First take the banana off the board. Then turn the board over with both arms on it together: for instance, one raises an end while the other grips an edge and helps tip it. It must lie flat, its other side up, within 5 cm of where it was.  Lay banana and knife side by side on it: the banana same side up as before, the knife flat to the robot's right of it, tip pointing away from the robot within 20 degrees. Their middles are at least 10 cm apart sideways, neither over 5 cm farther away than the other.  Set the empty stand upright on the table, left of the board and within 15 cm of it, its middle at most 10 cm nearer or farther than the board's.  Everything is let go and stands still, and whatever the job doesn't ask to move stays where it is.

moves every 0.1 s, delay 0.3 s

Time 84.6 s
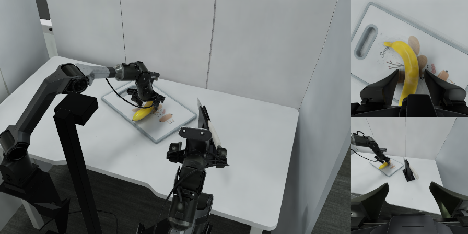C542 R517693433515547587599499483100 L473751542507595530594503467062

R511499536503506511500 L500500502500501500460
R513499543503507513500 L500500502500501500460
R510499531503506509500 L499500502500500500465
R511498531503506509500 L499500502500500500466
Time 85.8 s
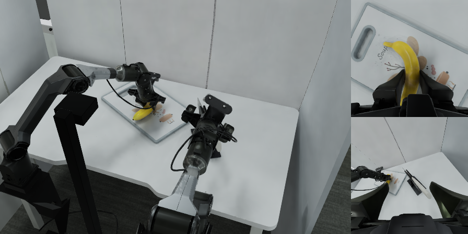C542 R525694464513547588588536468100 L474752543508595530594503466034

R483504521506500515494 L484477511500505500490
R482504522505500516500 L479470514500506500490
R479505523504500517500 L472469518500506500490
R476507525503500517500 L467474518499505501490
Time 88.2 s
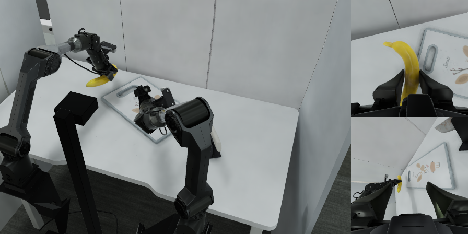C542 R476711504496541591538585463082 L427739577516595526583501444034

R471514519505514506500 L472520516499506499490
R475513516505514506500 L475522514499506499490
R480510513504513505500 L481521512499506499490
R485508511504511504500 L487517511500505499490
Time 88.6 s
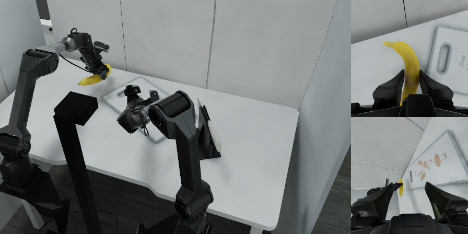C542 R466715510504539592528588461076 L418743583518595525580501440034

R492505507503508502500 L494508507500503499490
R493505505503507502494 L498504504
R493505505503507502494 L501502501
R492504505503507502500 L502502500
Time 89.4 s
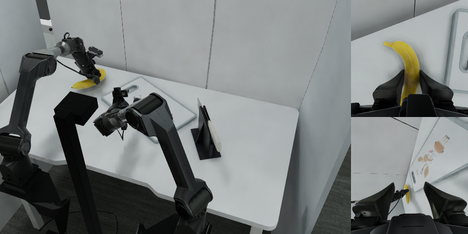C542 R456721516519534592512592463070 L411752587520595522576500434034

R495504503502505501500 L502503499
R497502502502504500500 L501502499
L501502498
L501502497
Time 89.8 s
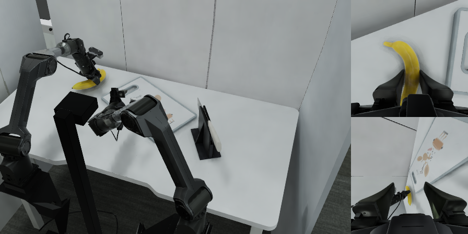C542 R454723517524533591508593464070 L411753588520595523576500434034

L501502498
L501502498
L501501498
hold
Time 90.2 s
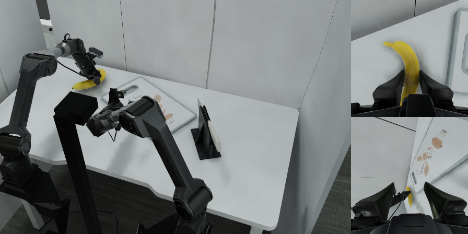C542 R453723517526533591506593465070 L411754588520595523576500434034

hold
hold
hold
L500499500500500500528
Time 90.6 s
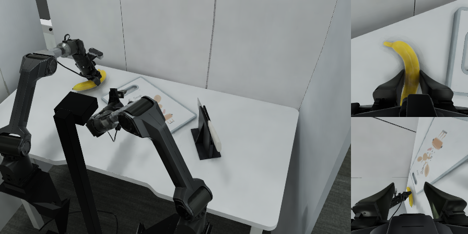C542 R453723517526532591507594465070 L411754587521595522576499435034

L500499500500500500528
L500499500500500500524
L500499499500500500505
hold
hold
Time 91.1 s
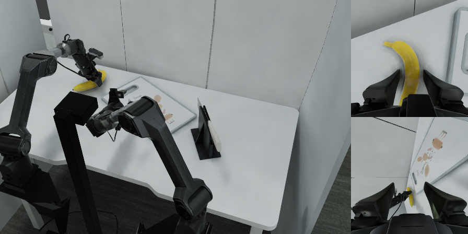C542 R453723517527532591507594465070 L411754587521595522576499435058

hold
L500481501
L500464501
L513457495502502498500
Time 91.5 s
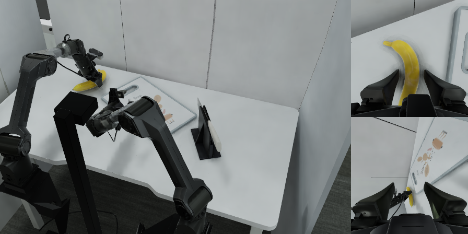C542 R453723517527532591507594465070 L411754587521595522576499435061

L524458489504504497500
L534474484504505497500
L543489479503505496500
L538499483502504497500
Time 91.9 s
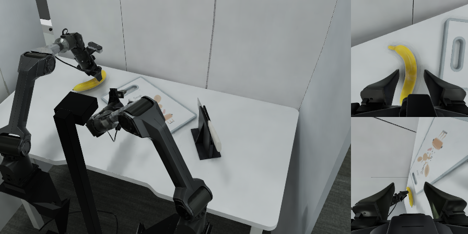C542 R453723517527532591507594465070 L412745587522595524575499434061

L537506484502503497494
L534509486503502497494
L533510487503502497500
L524507491502501497500
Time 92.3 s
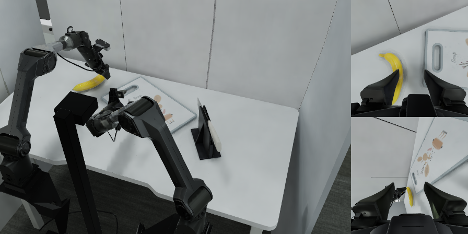C542 R453723517527532591507594465070 L424740582527593526571499430060

L519507494502501497500
L516508495502501498500
L515509495
L515509495501502499500
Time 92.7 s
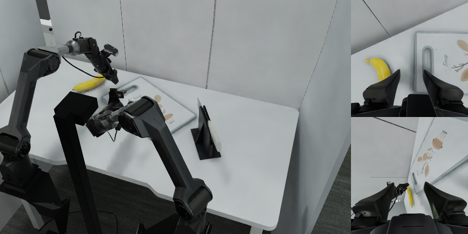C542 R453723517527532591507594465070 L433743578530591527569499428056

L513509495
L510510496501501499500
L509511495
L509512495
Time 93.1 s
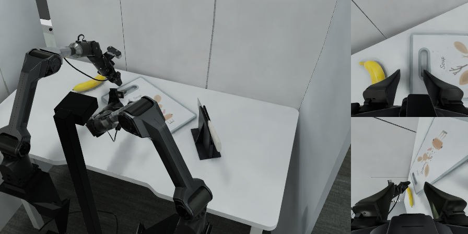C542 R453723517527532591507594465070 L436744576532590529569500427056

L509511495500501499500
L508510496
L505509497
L504507498
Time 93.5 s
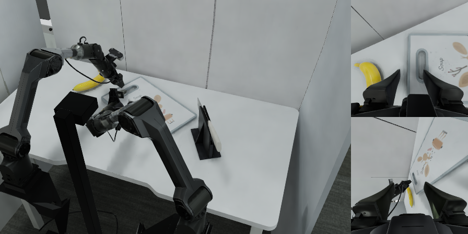C542 R453723517527532591507594465070 L439746576533590530568500427056

L503507498
L503507498
L503507498
L502506498
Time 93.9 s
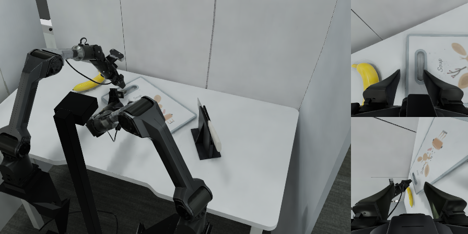C542 R453723517527532591507594465070 L439747575534589531568499427056

L502503499
hold
hold
hold
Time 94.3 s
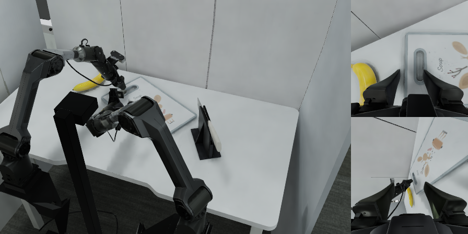C542 R453723517527532591507594465070 L440748575533590530568499427056

hold
L499504503502500502500
L499509505503500503500
L499515505503500503500
L499519503502500502500
L498520502
L498521500
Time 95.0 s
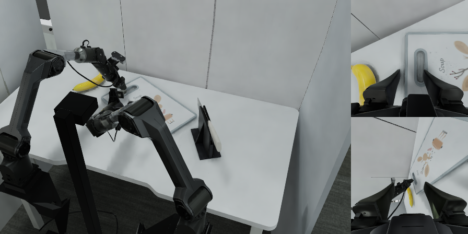C542 R453723517527532591507594465070 L440750575532589531568501426056

L499517499
L500513499
L499511498
L498511496
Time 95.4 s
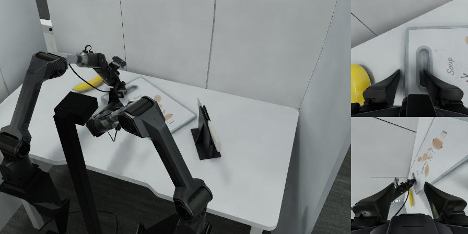C542 R453723517527532591507594465070 L440756576531589533568503427056

L498512495
L497512495
L497512495498500502460
L497512494498500502460
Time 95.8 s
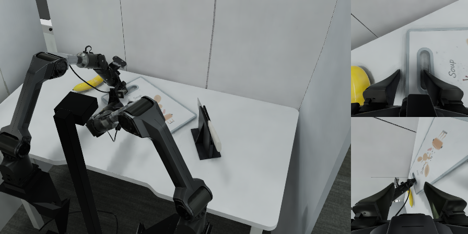C542 R453723517527532591507594465070 L441756577532588535568504427056

L496512495498500502460
L495511496498500502465
L495511496498500502465
L495511496498500502465
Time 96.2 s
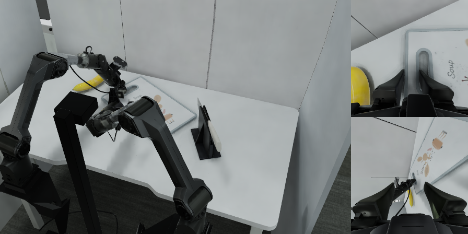C542 R453723517527532591507594465070 L441756577532588535568504427035

L495501496496500500490
L496492495494500499490
L488484488491494502490
L481475483489488505490
L476471478488482505490
L475467478491479505490
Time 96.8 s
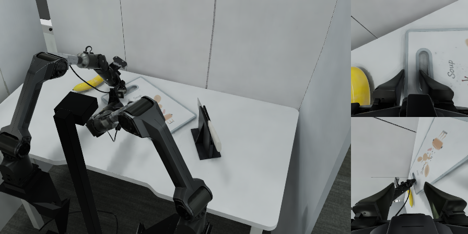C542 R453723517527532591507594465070 L441756577532588534568504427035

L477465480493478503490
L479464482496477502490
L482463484497477501490
L484462485499476500490
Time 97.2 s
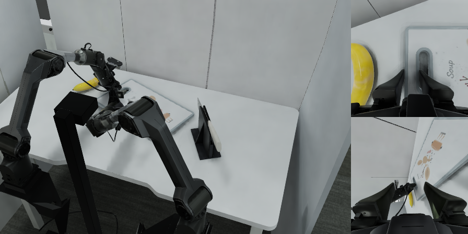C542 R453723517527532591507594465070 L433754569519595525578501438035

L486463485499476499490
L487463485499476498490
L490463484500476498490
L492463484500476498490
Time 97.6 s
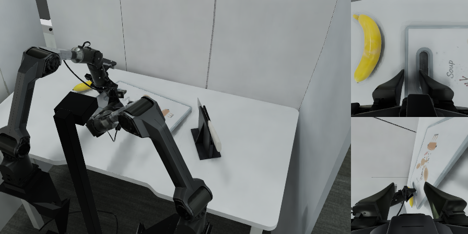C542 R453723517527532591507594465070 L426750561507598520589503455035

L495463484501476497490
L497464484501476496490
L500467492503483496490
L502468494503484495490
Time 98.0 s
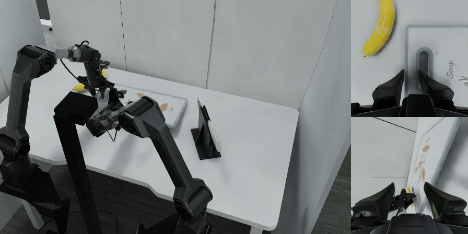C542 R453723517527532591507594465070 L420746553499599515597505476035

L504469496504486495490
L504469495504485495490
L506470499505489495490
L506471501505490495490
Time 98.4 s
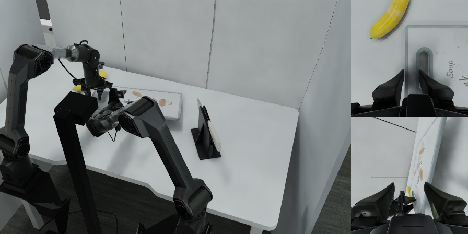C542 R453723517527532591507594465070 L418743546494599511600507493035

L507471502506491495490
L507471501506490495490
L506471501505490495490
L506471501505490495490
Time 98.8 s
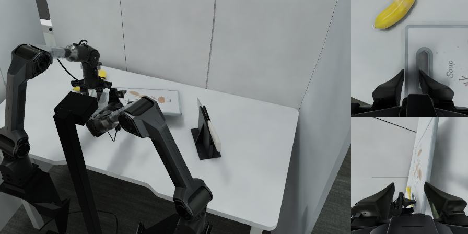C542 R453723517527532591507594465070 L417742543492599508600508503035

L506472503506492495490
L507474505506494494490
L508475507507496494490
L508475508507497495490
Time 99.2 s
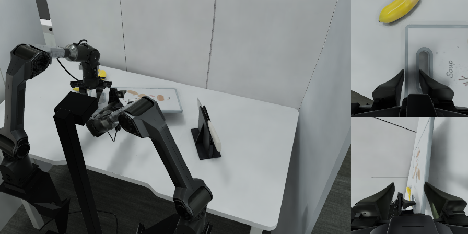C542 R453723517527532591507594465070 L417740540490599506599509511035

L508475509507497495490
L508476509507497494490
L508478510506498495490
L508483509505499495490
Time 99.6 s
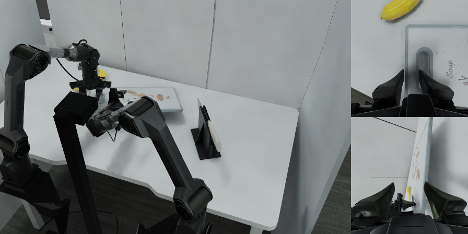C542 R453723517527532591507594465070 L416740539490599506599509513035

L506490507504499497490
L504495504502499498490
L502499503
L502500502
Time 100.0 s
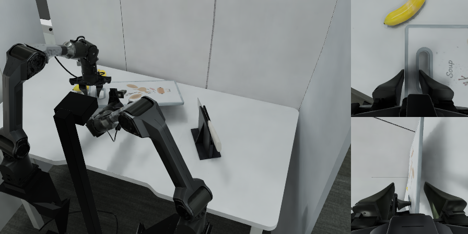C542 R453723517527532591507594465070 L418735541493599510599505515035

L502500502
L501501501
hold
hold
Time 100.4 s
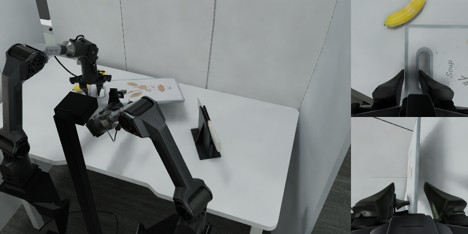C542 R453723517527532591507594465070 L418734541494599511599504516035

hold
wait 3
R502512509504499502487
R504523518509499503487
R504521516508499503493
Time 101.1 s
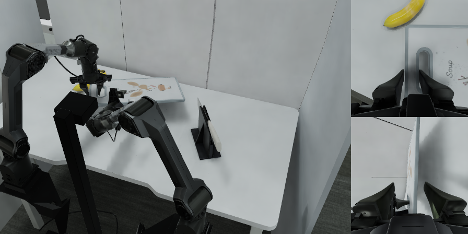C542 R453723517527532591507594465070 L418734542494599512599504516035

R509519523509499503491
R512515530510499503492
R510510527508500502500
R509506524505500502491
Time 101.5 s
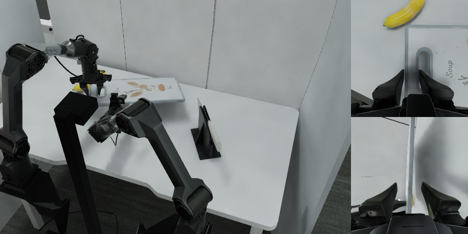C542 R453730521524527593505596471056 L418734542494599512599504516035

R507501520503500501491
R506499517502500501490
R505501513500500501494
R503502508499500501461
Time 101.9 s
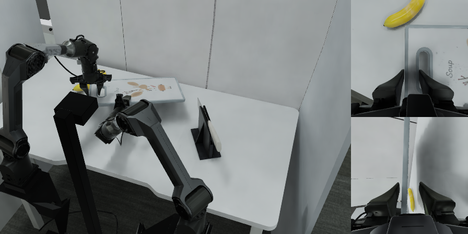C542 R455734528523521595504597478044 L418734542494599512599504516035

R501502505499499500463
R501502503499499500478
R501503502499499498489
R501503501499499497489
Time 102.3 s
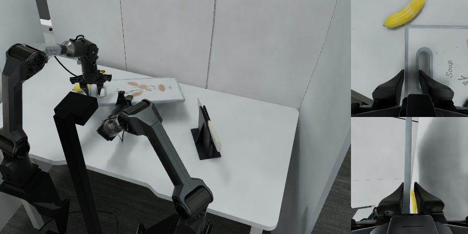C542 R456733532523519595502598480017 L418734542494599512599504516035

R501503501499499497489
R505499500499496494490 L504501494500497497490
R510495498500493490490 L508502488501494493490
R516483495501489484490 L516499480502490487490
R521471494502486480490 L522493475503488483490
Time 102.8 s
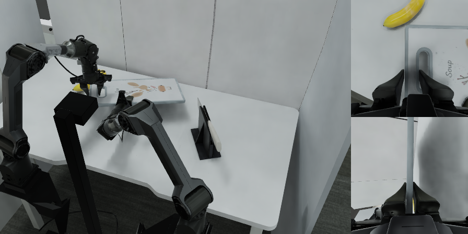C542 R456733532523519595500598480012 L419734542495599512599503516035

R524463494504486478490 L528488475504487481490
R525459494505486477490 L531487476505487480490
R524459494506486476490 L534488478506488479490
R523458494506487475490 L536489479507488479490
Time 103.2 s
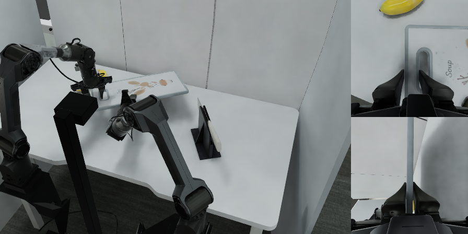C542 R461729531514516598516597482012 L423735536507599513595490528035

R522458495507488475490 L538490483507489479490
R522458495508488475490 L539490485508490479490
R521458495510489475490 L541490488509491478490
R519458495511489474490 L542489490509492478490
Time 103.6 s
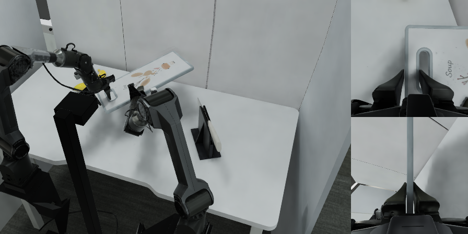C542 R470716529500510600542591491011 L434731528528593523583465543035

R518458495511490474490 L543489494510493478490
R517457495512491474490 L544488496511494477490
R516458495512492473490 L545488499511495477490
R515460495512493473490 L547489501512496477490
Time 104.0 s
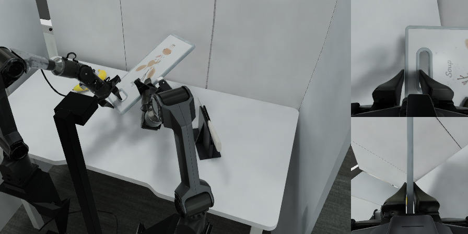C542 R476707528490505599560580502011 L445730525543584533568446549035

R514463494512494473490 L547491503512498477490
R512465494512495473490 L547491504512499477490
R510468494512497473490 L547491506511500476490
R509469494511498473490 L547491507512501476490
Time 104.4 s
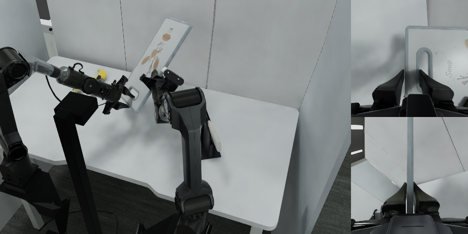C542 R483697527482500598577562514011 L459728524558568545548427549035

R509471494511499472490 L547491507511503476490
R507471494511499473490 L547490508511504476490
R503475495509499481490 L533490506510504483490
R500478495508500482490 L529490504509505485490
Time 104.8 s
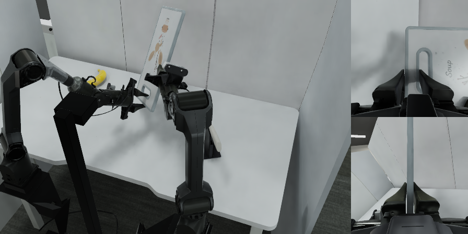C542 R488692527478499598590538520011 L473727525571547552525414545035

R498479495508500483490 L526491504509505486490
R498480495508500483490 L527491504509505486490
R497481495507500487490 L520492504508504490490
R495483495506500489490 L517493503508504492490
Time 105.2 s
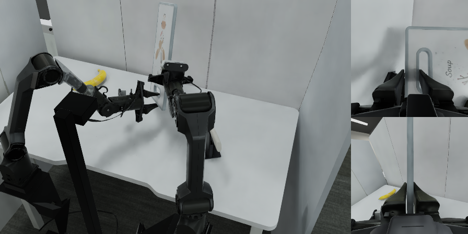C542 R491689527479499598596518521011 L484727526580529553506409541035

R495483496505500490490 L515493502507504493490
R494484496505500490490 L514494502507504493490
R494485496505500491490 L513494501506503494490
R493485496505500491490 L512494501507503495490
